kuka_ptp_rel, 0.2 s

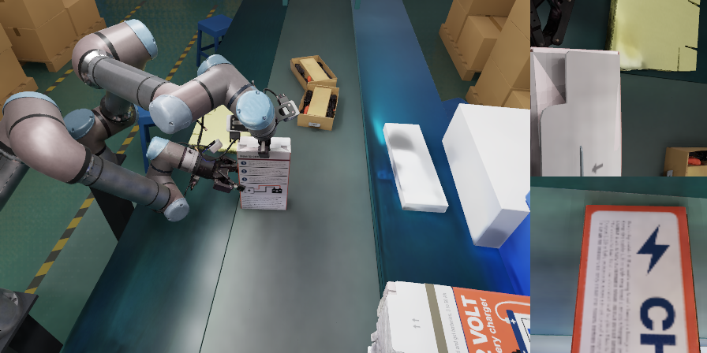R joints 131 -42 95 -203 -121 18, 606 211 112, 90 8 -43, -9 100 0, 69. L joints 58 -55 50 -59 -55 -43, 684 215 316, 1 67 -74, -7 74 67, 87. Camera 789 -594 961, -10 70 -71, 99 14 0

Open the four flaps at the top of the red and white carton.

R: GRIP(28.7)
L: PTP_REL {A1 0.26, A2 -0.23, A3 -0.51, A4 0.58, A5 0.11, A6 0.27}
